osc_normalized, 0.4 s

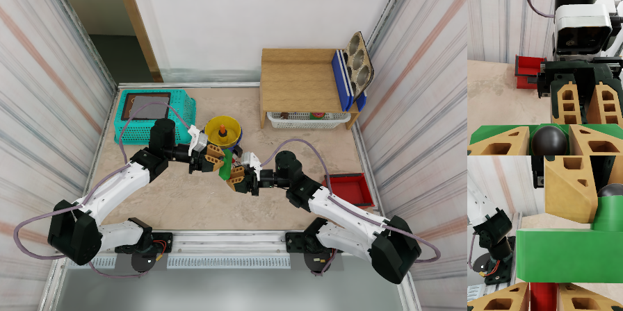R 151 -9 231, 6 99 -16, 98 -9 -17, 14. L 199 20 270, -11 -98 -14, -98 9 17, 22. Camera -168 -28 960, 48 1 -88, 0 -100 -1

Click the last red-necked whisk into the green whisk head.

[0.003, -0.001, 0.017, -0.001, -0.005, 0.000, 0.43, -0.001, -0.001, 0.002, 0.000, 0.000, -0.002, 1.00]
